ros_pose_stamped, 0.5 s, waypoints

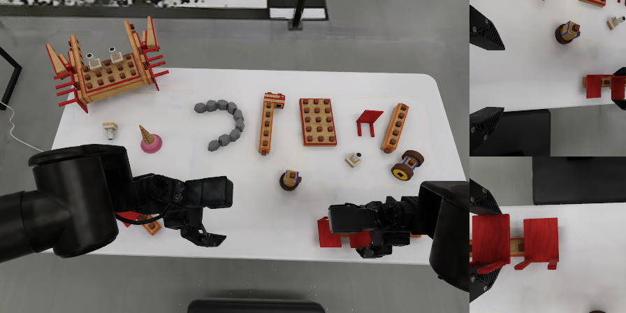R 306 -213 52, -1 0 -100, 100 2 -1, 65. L 326 115 118, 0 -50 -86, -100 -1 0, 79. Camera 213 86 740, 39 1 -92, 2 -100 0
right_pose: {position: {x: 0.3060, y: -0.2134, z: 0.0522}, orientation: {x: -0.700, y: -0.714, z: 0.004, w: 0.000}}
right_gripper: {position: 0.0651}
left_pose: {position: {x: 0.3255, y: 0.1153, z: 0.1184}, orientation: {x: 0.686, y: -0.679, z: 0.185, w: 0.184}}
left_gripper: {position: 0.0793}

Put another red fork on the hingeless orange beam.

right_pose: {position: {x: 0.3090, y: -0.2137, z: 0.0424}, orientation: {x: -0.700, y: -0.714, z: 0.001, w: -0.003}}
right_gripper: {position: 0.0243}
left_pose: {position: {x: 0.3256, y: 0.1152, z: 0.1184}, orientation: {x: 0.687, y: -0.678, z: 0.185, w: 0.183}}
left_gripper: {position: 0.0799}
